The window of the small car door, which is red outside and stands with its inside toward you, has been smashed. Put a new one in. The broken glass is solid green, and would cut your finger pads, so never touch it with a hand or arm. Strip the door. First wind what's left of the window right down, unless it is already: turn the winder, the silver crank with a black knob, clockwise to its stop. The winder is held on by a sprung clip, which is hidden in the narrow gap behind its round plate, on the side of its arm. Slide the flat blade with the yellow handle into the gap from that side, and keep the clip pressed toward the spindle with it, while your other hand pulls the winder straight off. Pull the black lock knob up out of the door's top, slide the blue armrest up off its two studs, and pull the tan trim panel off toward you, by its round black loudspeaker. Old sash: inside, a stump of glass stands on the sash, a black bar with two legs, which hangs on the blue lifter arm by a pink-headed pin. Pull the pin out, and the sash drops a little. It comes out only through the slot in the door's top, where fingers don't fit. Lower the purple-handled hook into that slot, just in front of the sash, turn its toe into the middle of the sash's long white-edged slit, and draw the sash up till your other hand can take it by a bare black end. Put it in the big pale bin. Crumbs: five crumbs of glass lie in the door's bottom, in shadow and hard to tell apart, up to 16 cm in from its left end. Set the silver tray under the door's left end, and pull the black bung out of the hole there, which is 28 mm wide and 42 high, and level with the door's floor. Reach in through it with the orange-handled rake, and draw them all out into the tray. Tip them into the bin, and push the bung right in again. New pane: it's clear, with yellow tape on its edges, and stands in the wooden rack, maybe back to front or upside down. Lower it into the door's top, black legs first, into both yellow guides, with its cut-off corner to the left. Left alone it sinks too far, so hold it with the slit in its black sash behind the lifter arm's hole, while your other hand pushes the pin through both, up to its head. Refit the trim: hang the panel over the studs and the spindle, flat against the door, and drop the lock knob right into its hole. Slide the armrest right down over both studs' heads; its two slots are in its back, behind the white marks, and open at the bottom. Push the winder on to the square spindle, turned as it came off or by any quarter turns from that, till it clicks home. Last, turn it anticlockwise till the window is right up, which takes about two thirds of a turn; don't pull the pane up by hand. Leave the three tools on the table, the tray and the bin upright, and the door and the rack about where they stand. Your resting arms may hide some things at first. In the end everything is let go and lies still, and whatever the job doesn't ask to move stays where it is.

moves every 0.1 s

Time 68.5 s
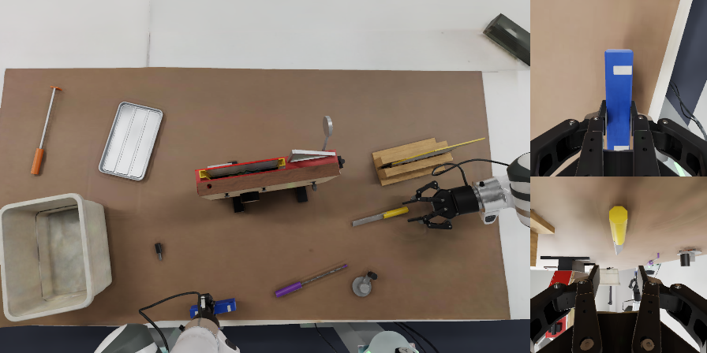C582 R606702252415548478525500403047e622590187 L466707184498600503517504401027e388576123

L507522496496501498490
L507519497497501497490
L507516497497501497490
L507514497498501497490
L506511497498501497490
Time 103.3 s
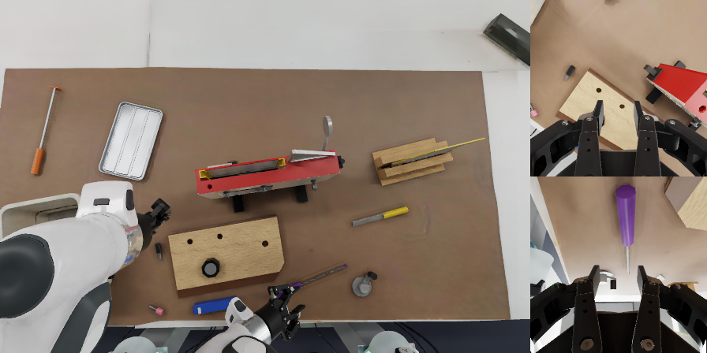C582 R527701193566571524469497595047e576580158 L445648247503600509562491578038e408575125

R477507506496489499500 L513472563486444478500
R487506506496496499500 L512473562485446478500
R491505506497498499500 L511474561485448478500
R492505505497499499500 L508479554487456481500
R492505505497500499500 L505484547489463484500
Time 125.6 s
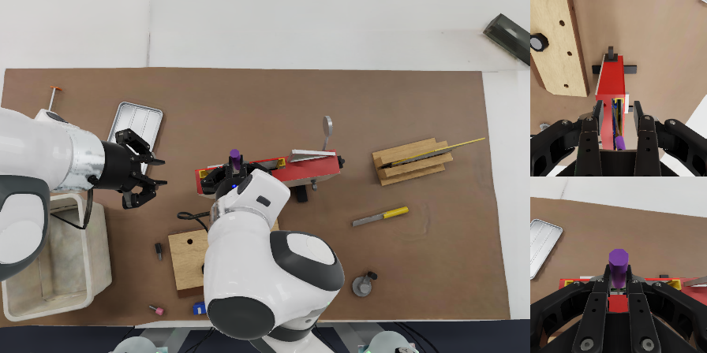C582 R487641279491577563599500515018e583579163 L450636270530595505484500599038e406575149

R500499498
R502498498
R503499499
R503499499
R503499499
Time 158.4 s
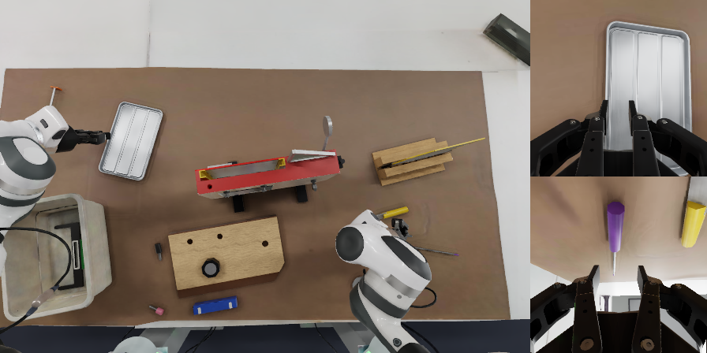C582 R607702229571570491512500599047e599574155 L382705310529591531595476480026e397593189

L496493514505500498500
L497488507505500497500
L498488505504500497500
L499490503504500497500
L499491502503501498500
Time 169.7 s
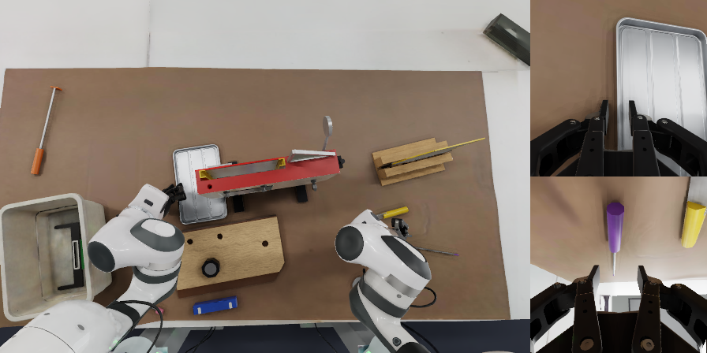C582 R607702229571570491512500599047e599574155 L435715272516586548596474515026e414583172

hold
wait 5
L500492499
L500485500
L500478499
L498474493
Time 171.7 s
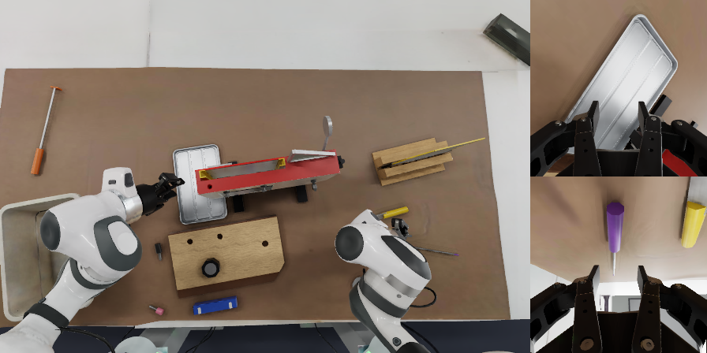C582 R607702229571570491512500599047e599574155 L441700270539587531557451567048e406577158

L515487489465464469500
L516487489463465470500
L516487490463466472500
L515489491463468474500
L513493493468473478500
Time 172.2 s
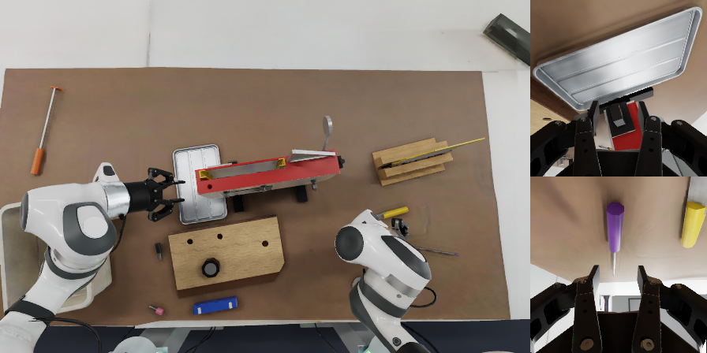C582 R607702229571570491512500599047e599574155 L446694266561577516502478598048e404577159

L511496495472478482500
L508499497480486488500
L506501498487492492500
L505501498492495495500
L504501498494497496500
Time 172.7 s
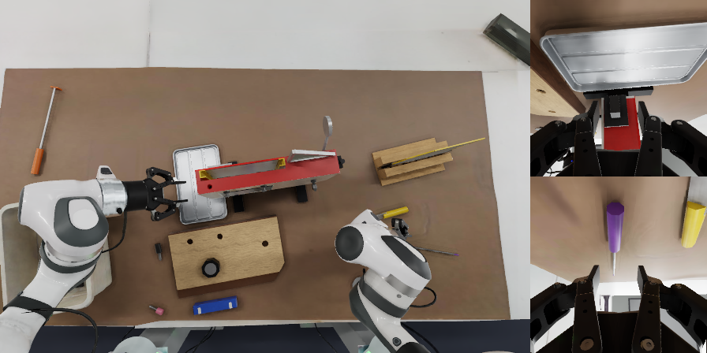C582 R607702229571570491512500599047e599574155 L447694266568572513487494599048e404577161

L504500497494497497500
L504499497495497497500
L503500498496498498500
L502500499497499499500
hold
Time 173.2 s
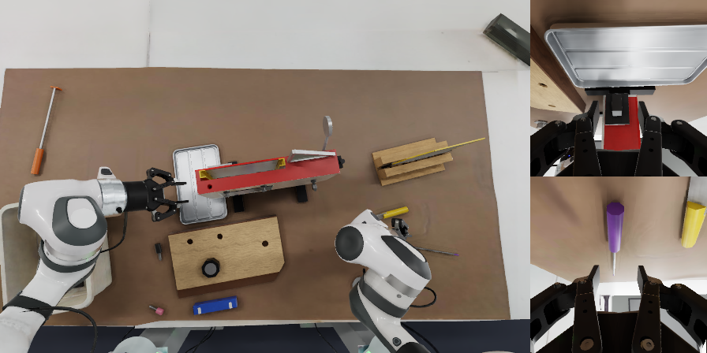C582 R607702229571570491512500599047e599574155 L448694265569571512484499599048e404577161

hold
hold
hold
hold
hold
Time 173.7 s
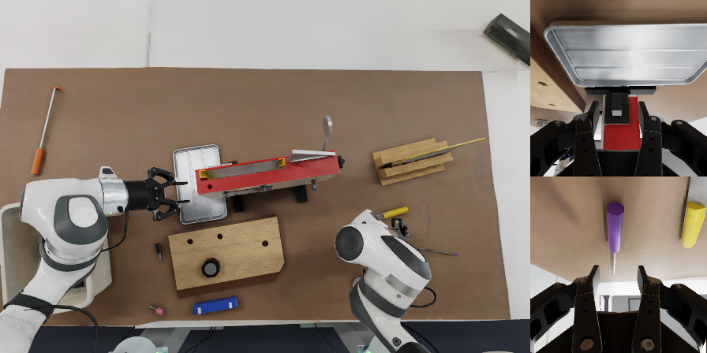C582 R607702229571569491512500599047e599574155 L449694266570571511484500599048e404578162

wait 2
L503503500
L508506501
L513508501
L516510503
L517511505
L518511506
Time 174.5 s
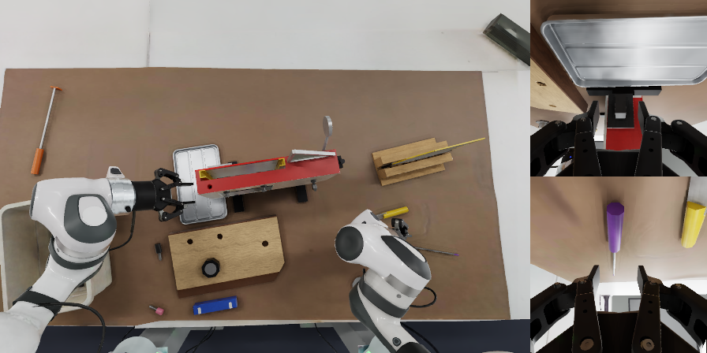C582 R607702229571569491512500599047e599574155 L453696265570571509486501599048e405578163

L516511506
L515510506
L513508506
L512507506
L508505506
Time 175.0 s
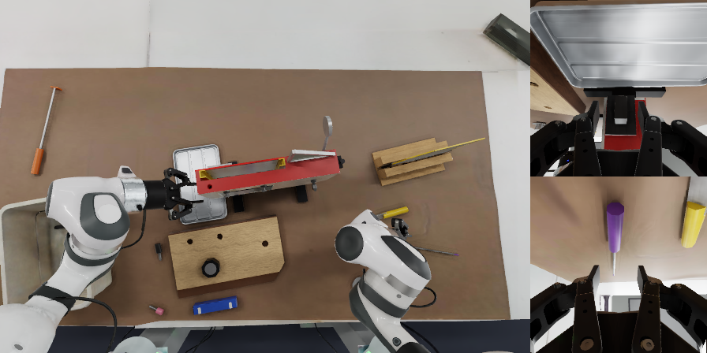C582 R607702229571569491512500599047e599574155 L458699266569571509486501599048e407579166

L505504505
L503502504502498500500
L502501504502498500500
L502501504503498500460
L502501503503499500460
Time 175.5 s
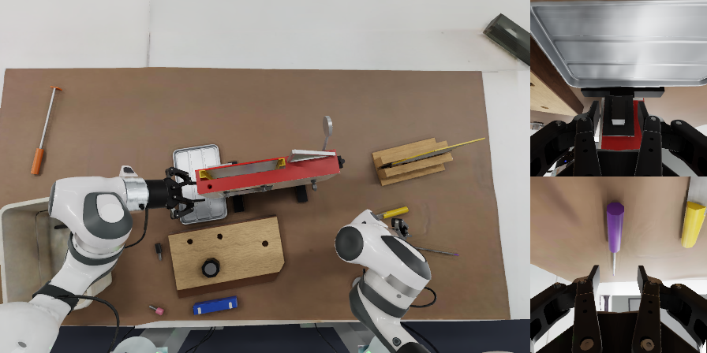C582 R607702229571569491512500599047e599574155 L458699267569571510484501599039e408580167

L502502502502499500460
L500502500502500500470
L498502500502501500485
L498502500501500500485
L498502500501500500485
L498502500
L498502500
L498502500
L498502500
L498502500
L498502500
L498502500
L498502500
L498502500
L498502500
L498502500
L498502500
L498502500
L498502500
L498502500
L498502500
L498502500
L495502500
L491501499
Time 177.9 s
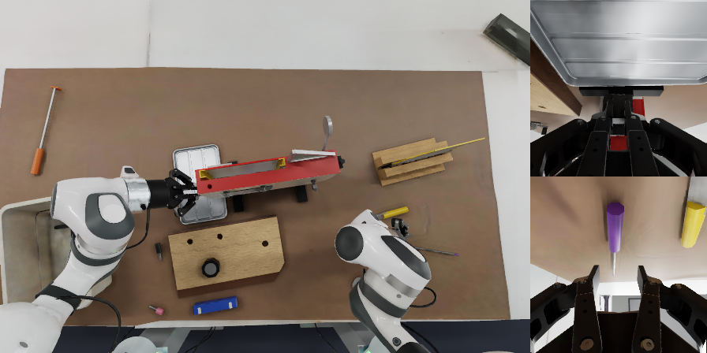C582 R607702229571569491512500599047e599574155 L459699267569571511484500599015e408580167

L488501499
L485501499
L481501498
L478501498
L475501497
L473500497
L468499497
L466497496
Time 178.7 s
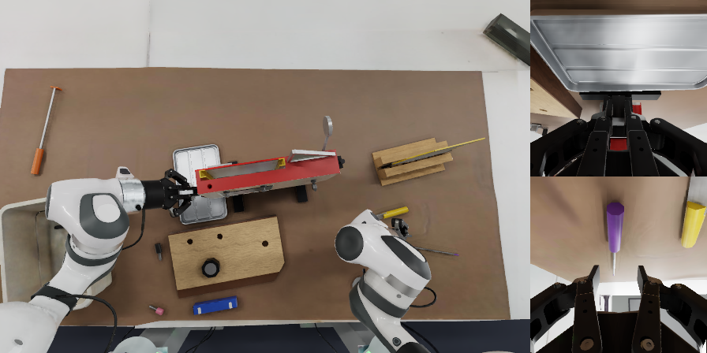C582 R607702229571569491512500599047e599574155 L455700267570571512483500599015e407580167

L463494495
L460490494
L469489492
L482488488
L493489486499503499490
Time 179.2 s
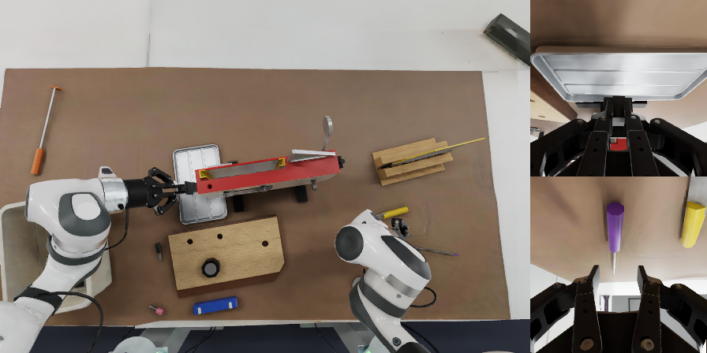C582 R607702229571569491512500599047e599574155 L445701268569571515480499598015e405579167

L498490485499504500490
L498490486499504500490
L497490488499503500490
L497492492
L498496495
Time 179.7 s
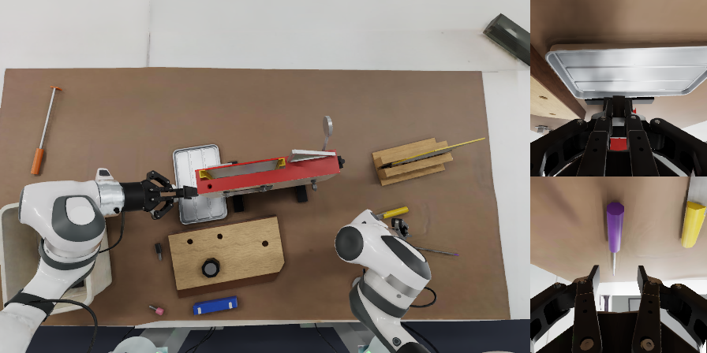C582 R607702229571569491512500599047e599574155 L444698265569571512485499599015e404578164

hold
L501502501
L501502502
L501502503
L501502503
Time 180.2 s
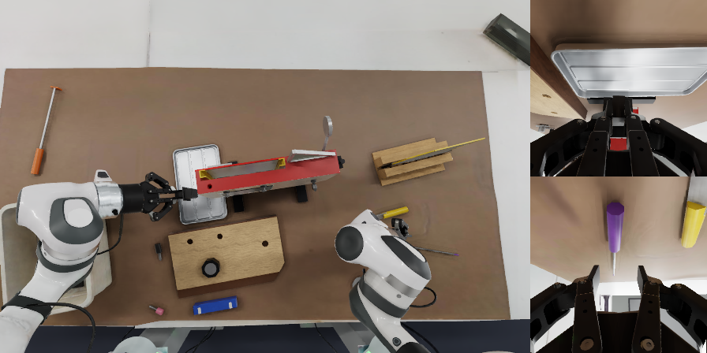C582 R607702229571569491512500599047e599574155 L444698264569571512484500599015e403578163

L501502503
L501502503
L501502503
L501502503
L501502503
L501502503
L500502503
L500501503
L500501502
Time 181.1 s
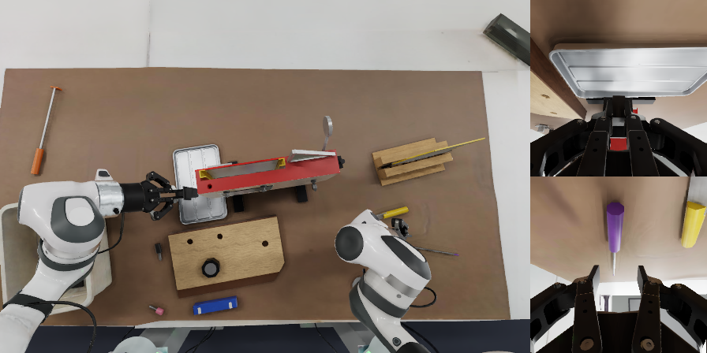C582 R607702229571569491512500599047e599574155 L444698265569571511484500599015e404578163

hold
hold
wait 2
L495497487501506502490
L490495473502511505490
L483489450504521510490
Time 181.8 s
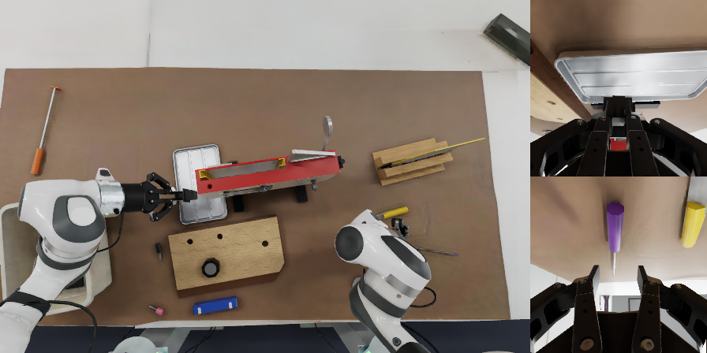C582 R607702229571569491512500599047e599574155 L443699263567574508488499599015e404578164

L476482431506528512490
L470480414507534513490
L467480404508538512490
L466489399507541511490
L467498398506542510490
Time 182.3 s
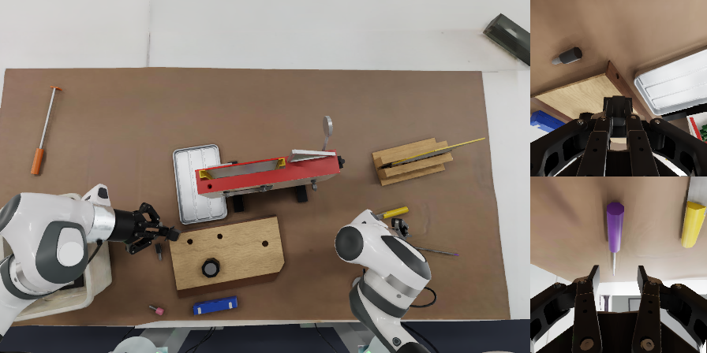C582 R607702229571569491512500599047e599574155 L434696238549586486531498595015e399574147

L469508403505541508490
L472514409504540507490
L478515425503534505490
L483514439502528503490
L488515457502519501490
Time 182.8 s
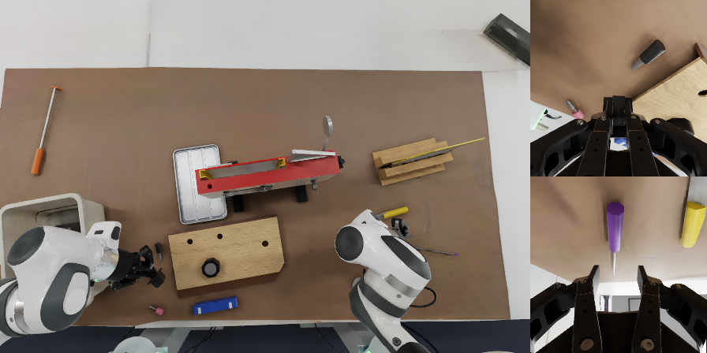C582 R607702229571569491512500599047e599574155 L424701208527591469571503570015e396574130

L492516469501514500490
L494518480501509499490
L496520488502506499490
L497519492502505499490
L498518494502504499490
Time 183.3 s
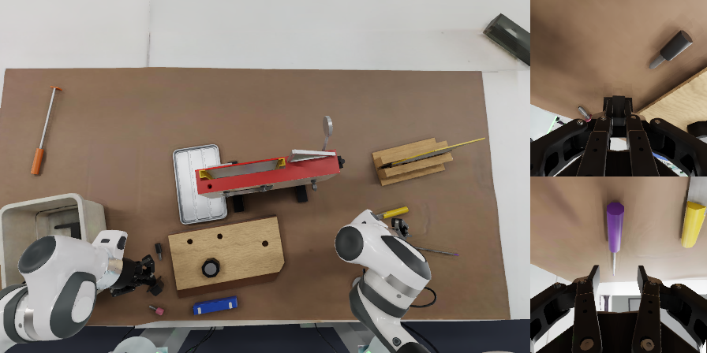C582 R607702229571569491512500599047e599574155 L422706203524591467575504566015e396574129

L499516495501504498490
L499515496501504498490
L500512496501503498490
L501510495501503498490
L501508495501503498533
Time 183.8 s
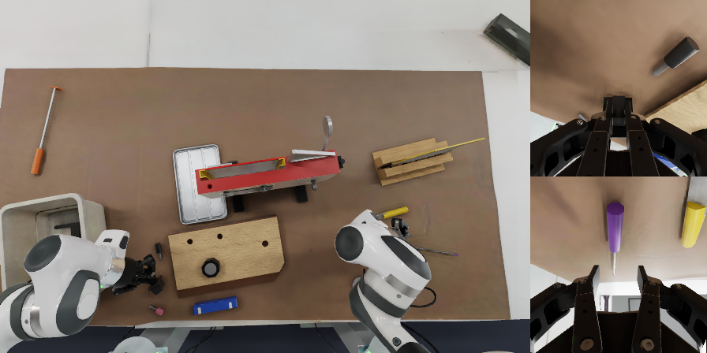C582 R607702229571569491512500599047e599574155 L422709203523591467576504565015e397574131

L501506495501503498533
L502506495501503498533
L502506495501503498523
L501505496501502498510
L501504496
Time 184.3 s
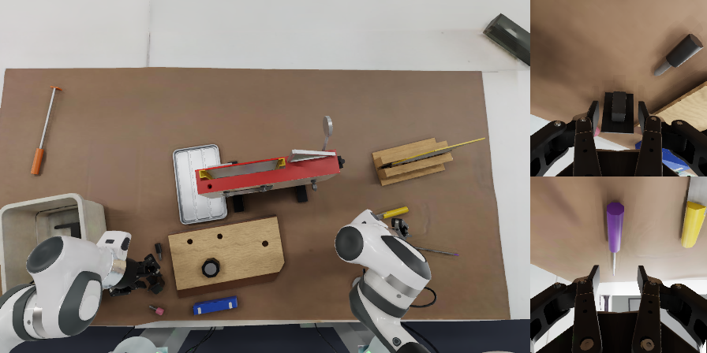C582 R607702229571569491512500599047e599574155 L422710202523591467578504563048e397574131

L502502498
hold
hold
hold
hold
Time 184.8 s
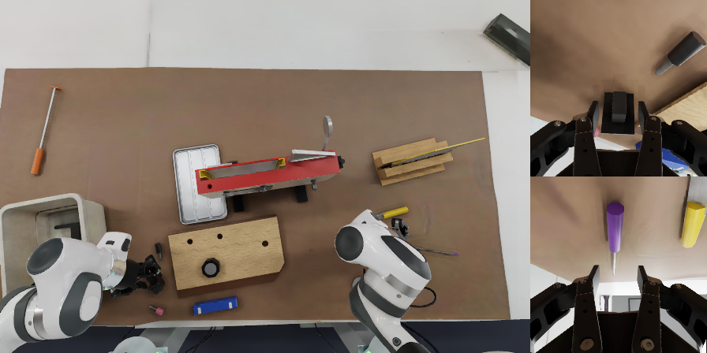C582 R607702229571569491512500599047e599574155 L422711202524591467577502563048e397574131

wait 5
L500486500
L500473500
L498454502500498501500
L495438503500495502500
L486424509499486507500
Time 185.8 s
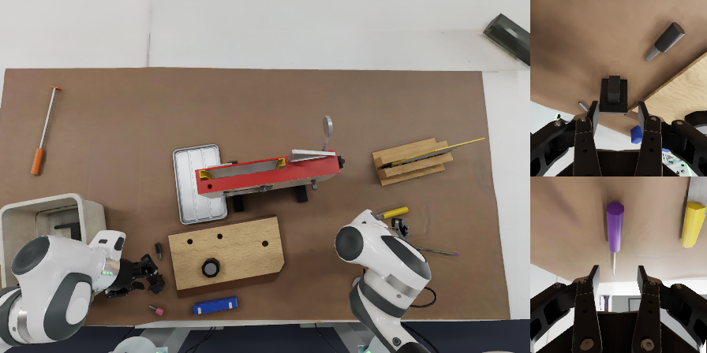C582 R607702229571569491512500599047e599574155 L423700204527591467576501565048e397575125

L477416514499479511500
L469413517498474515500
L466413519497471516500
L461418524496469517500
L458423528495468518500
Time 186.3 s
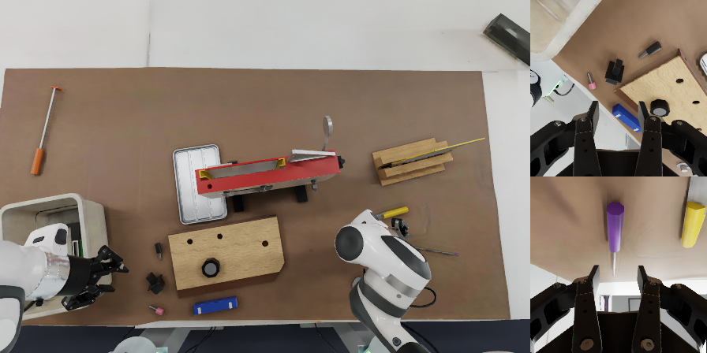C582 R607702229571569491512500599047e599574155 L414669212526593475550509586048e398577113

L448439538495466518500
L441453547494465518500
L434475556494465516500
L431491561492466515500
L429502565492467514500
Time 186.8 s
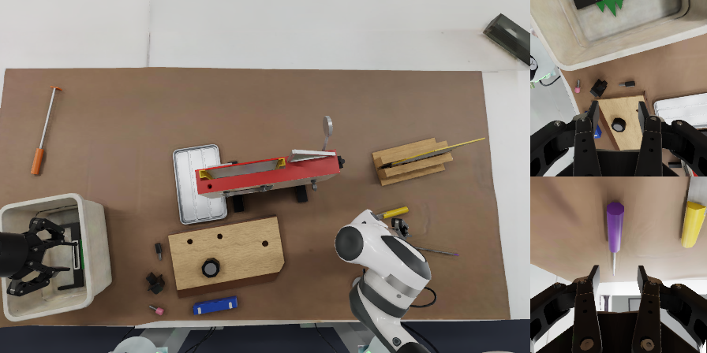C582 R607702229571569491512500599047e599574155 L395654229520597484509515599048e401575123

L427507568493467513500
L427507569494467513500
L426505569495467513500
L426503568496467512500
L426502568497467512500
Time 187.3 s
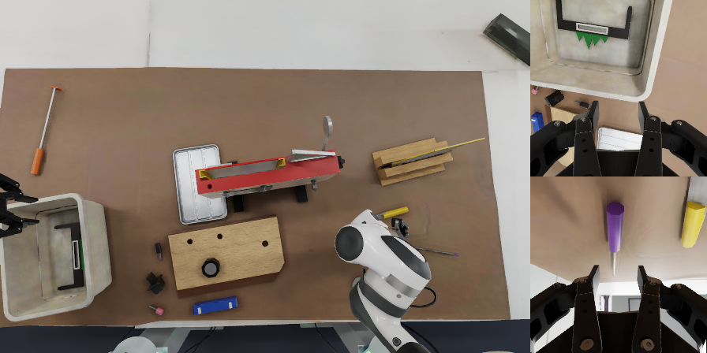C582 R607702229571569491512500599047e599574155 L371657254516598488468517593048e397575148

L425503567497466512500
L425504567497466512500
L428515565497464512500
L430526564498463511500
L439545556499463510500
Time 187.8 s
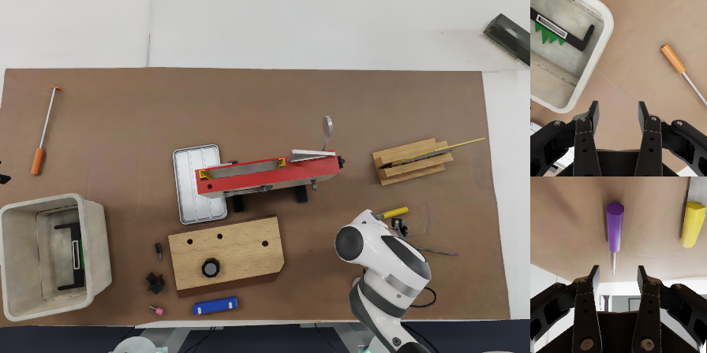C582 R607702229571569491512500599047e599574155 L350661274511599493435512575048e390581169

L447559549500463509500
L458570540500463507500
L465574534501464506500
L469572529501466506500
L470569527502467506500
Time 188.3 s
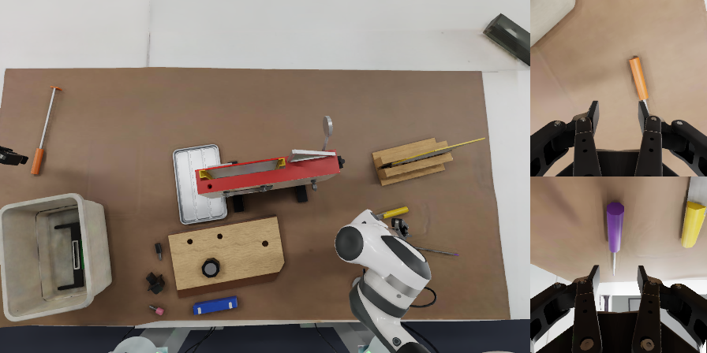C582 R607702229571569491512500599047e599574155 L334688289505600498409505541048e384592186

L475557522501472505500
L478545519501477505500
L484524513500484504500
L489508510500490503500
L493497507500494502500
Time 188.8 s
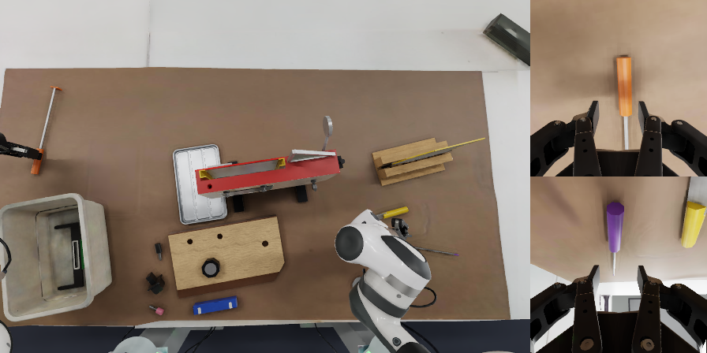C582 R607702229571569491512500599047e599574155 L329706294502600501402502518048e382600194

L494493505500495502500
L494494503500496502500
L495496501499496502500
L497498501499497502500
hold
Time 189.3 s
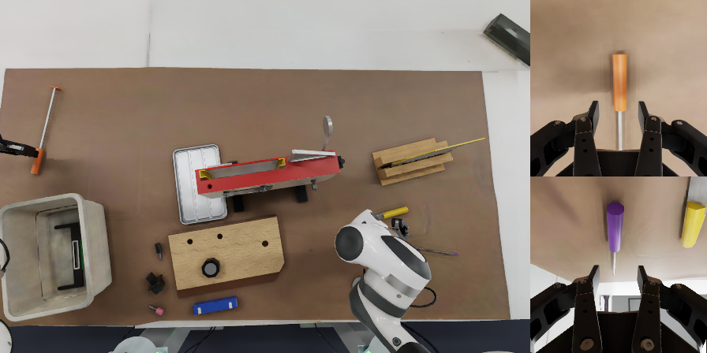C582 R607702229571569491512500599047e599574155 L327704295501600502401500515048e382601194

hold
hold
L499501499
L498501498
L498500498
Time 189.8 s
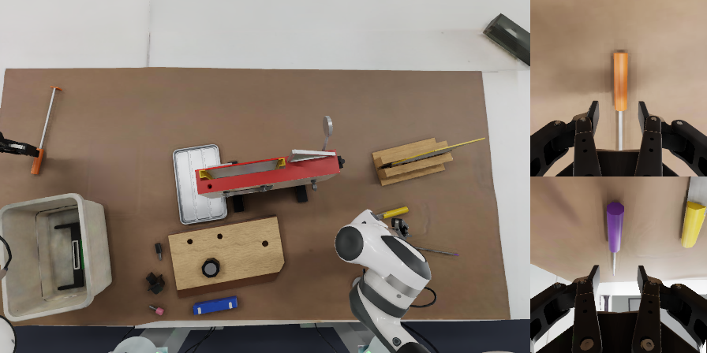C582 R607702229571569491512500599047e599574155 L327705295500600501401500514048e383601195

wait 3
L498506499
L497514498
L497518498
L496521499
L496520501
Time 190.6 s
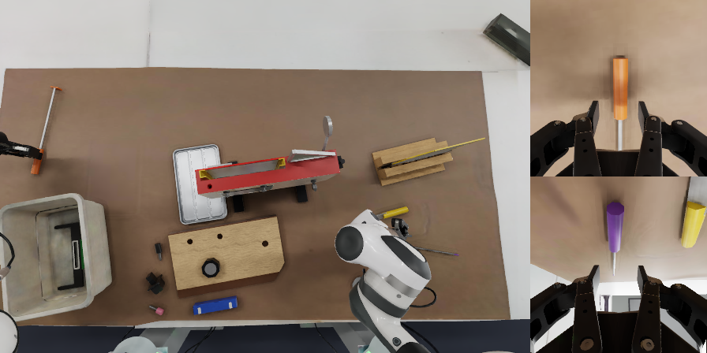C582 R607702229571569491512500599047e599574155 L327709294500600499401501514048e382603196

L497519502
L498516503
L499513503
L499511503
L500510503
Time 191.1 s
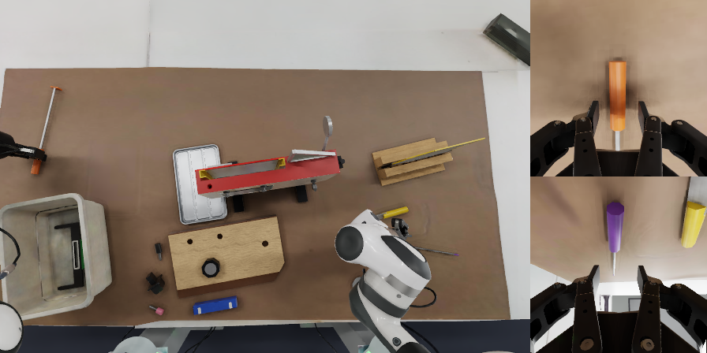C582 R607702229571569491512500599047e599574155 L326714294500600498401500513048e382605198

L500507503
L501505503
L501503503
L501502503
L501502503
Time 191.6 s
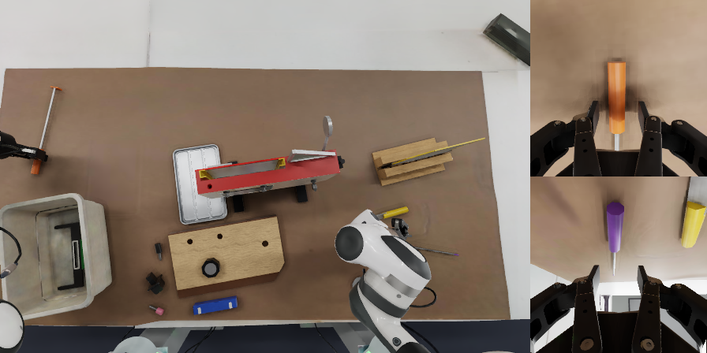C582 R607702229571569491512500599047e599574155 L326715294499600498401500513048e382605198

L501502503
L502502501502501499460
L502502500501501499460
L502501499501501499460
L502500499501501499469
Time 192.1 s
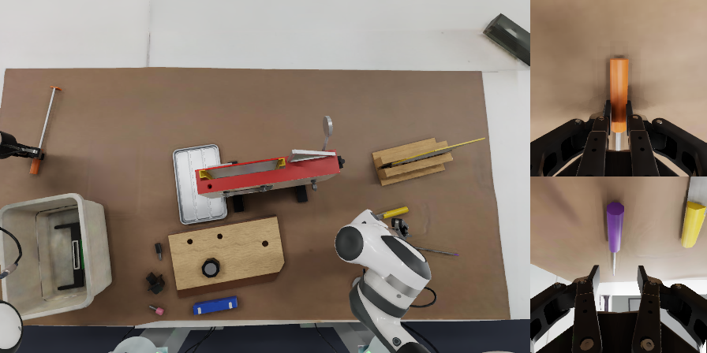C582 R607702229571569491512500599047e599574155 L326716295499600500401499514018e381605198

L501499499501501500481
L502499499500501500481
L502499498500500500481
L502499498
L502499498
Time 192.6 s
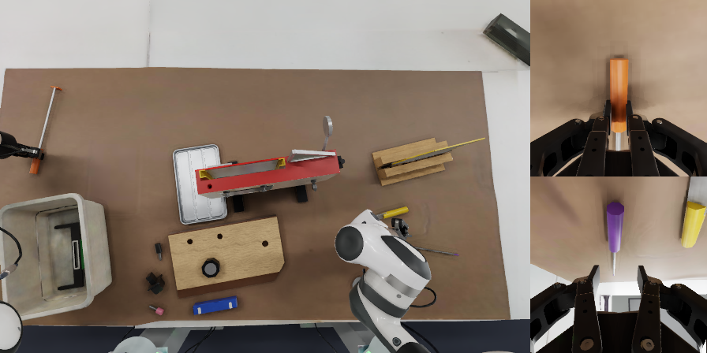C582 R607702229571569491512500599047e599574155 L326716295499600501401499514018e381605198

L502499498
L502499498
L501491499
L501482499
L501471500
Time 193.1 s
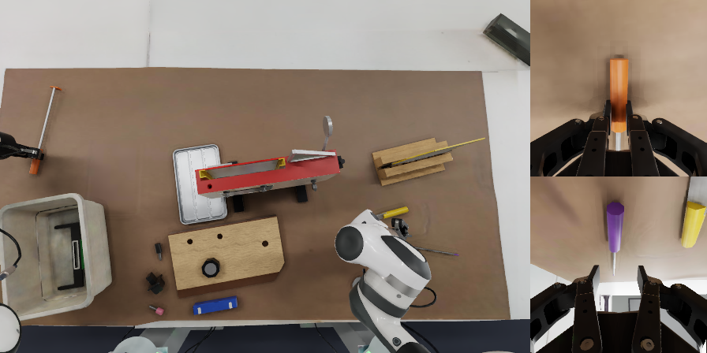C582 R607702229571569491512500599047e599574155 L326715295500600501401499514018e381604197

L501462499
L501461498
L500463498
L498474498
L496485498
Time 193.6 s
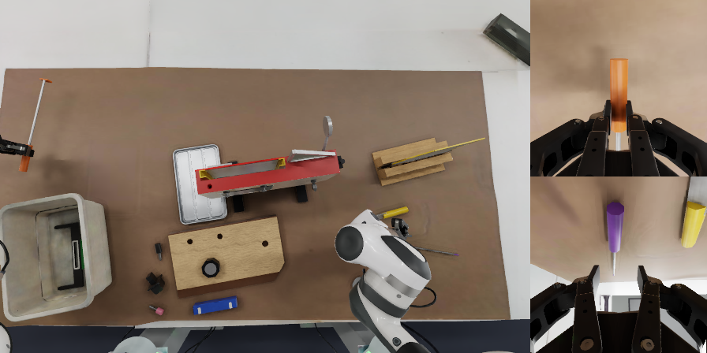C582 R607702229571569491512500599047e599574155 L328703295501600503401501514018e382600194

L495493498497500501490
L495497499497500502490
L494497500498500502490
L494497502
L495498502
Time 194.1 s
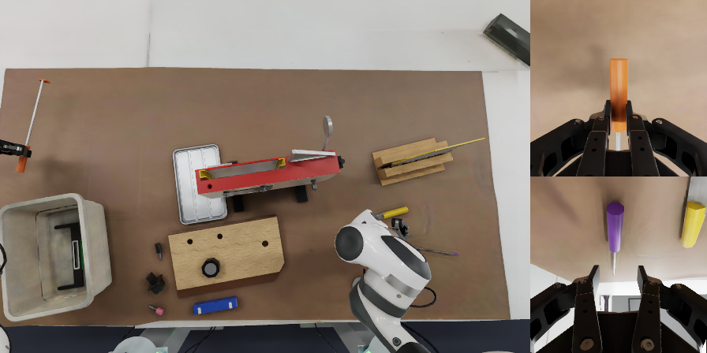C582 R607702229571569491512500599047e599574155 L327702294501600501401501514018e382599193

L497500502
L498502502
L499503502
L499503501
hold
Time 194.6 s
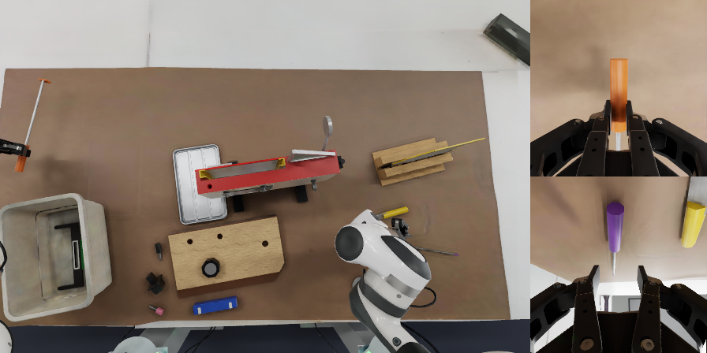C582 R607702229571569491512500599047e599574155 L326702295500600500401500515018e382600194

hold
hold
hold
hold
hold
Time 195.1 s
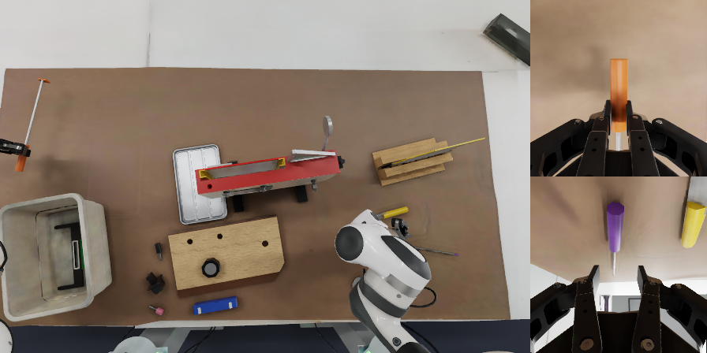C582 R607702229571569491512500599047e599574155 L326702295500600500401500514018e382600194

hold
L514497497500507500490
L527495495500514500490
L551491490500527500490
L571487484500537499490
L585484478500544499490
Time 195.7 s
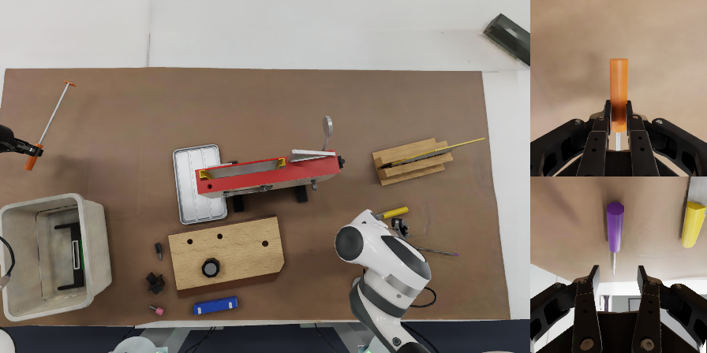C582 R607702229571569491512500599047e599574155 L339701295498600498407499537018e386597192

L592482474501547499490
L593482471501549499490
L592483470501550499490
L589484470501550500490
L588484471502550500490
